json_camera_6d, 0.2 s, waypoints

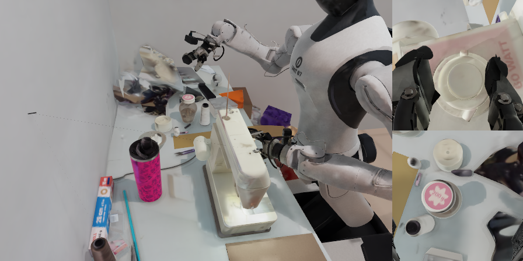R -38 -317 1344, -69 72 5, -48 -51 72, 120. L 220 43 1070, -65 -26 71, 3 93 37, 49. Camera 819, 0 -81 -58
{"right": {"position": [-0.038, -0.317, 1.344], "rotation": [-0.543, -0.471, -0.696, -0.477, -0.509, 0.716], "gripper": 0.120}, "left": {"position": [0.220, 0.043, 1.070], "rotation": [0.759, -0.265, 0.595, 0.031, 0.927, 0.373], "gripper": 0.049}}

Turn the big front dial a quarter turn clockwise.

{"right": {"position": [-0.038, -0.317, 1.344], "rotation": [-0.543, -0.471, -0.696, -0.477, -0.509, 0.716], "gripper": 0.120}, "left": {"position": [0.220, 0.042, 1.072], "rotation": [0.767, -0.179, 0.616, 0.045, 0.973, 0.226], "gripper": 0.036}}
